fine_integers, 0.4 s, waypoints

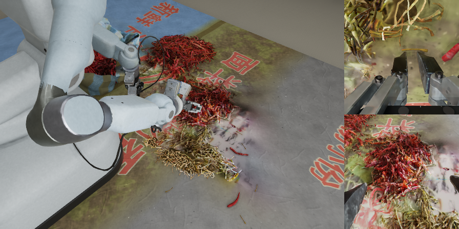R 297 -338 226, 79 21 -58, 26 -97 0, 101. L 310 29 12, 15 13 -98, -66 75 -1, 14. Camera -344 -845 990, 51 48 -72, 69 -73 0
29704,-33788,22592,-26677,-3542,-13796,10140,31041,2906,1227,-10406,27609,953,1375

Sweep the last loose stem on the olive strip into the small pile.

29704,-33788,22592,-26677,-3542,-13796,10140,31667,3535,1361,-10343,27645,970,1443
